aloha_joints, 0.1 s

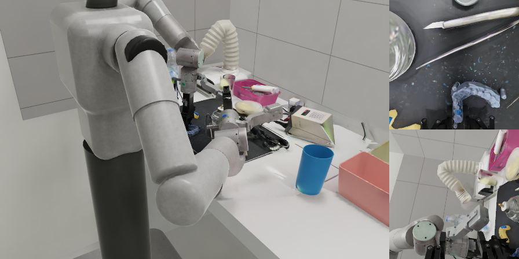R joints -13 52 -26 -119 114 14 17, 352 -55 193, 56 83 4, 17 -6 -98, 45. L joints -102 33 130 -108 -126 52 27, 316 134 19, -3 0 -100, -78 -63 2, 15. Camera -266 -888 638, 45 75 -48, 86 -51 0
[-1.782, 0.568, 2.260, -1.893, -2.191, 0.899, 0.469, 0.21, -0.221, 0.900, -0.456, -2.079, 1.994, 0.246, 0.289, 0.64]

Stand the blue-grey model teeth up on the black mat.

[-1.772, 0.563, 2.261, -1.886, -2.184, 0.895, 0.468, 0.00, -0.221, 0.900, -0.456, -2.079, 1.994, 0.246, 0.289, 0.66]
